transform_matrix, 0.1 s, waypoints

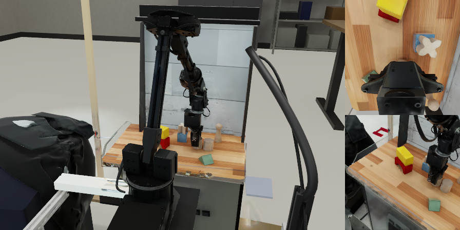R 313 -61 24, 2 0 -100, 100 -3 2, 28. Camera -488 -131 451, 90 16 -39, 18 -98 1
matrix: 0.030 0.999 0.021 0.313 1.000 -0.030 0.002 -0.061 0.002 0.021 -1.000 0.024; gripper: 0.028

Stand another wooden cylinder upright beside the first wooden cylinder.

matrix: 0.033 0.999 0.023 0.312 0.999 -0.033 0.003 -0.062 0.004 0.023 -1.000 0.022; gripper: 0.000
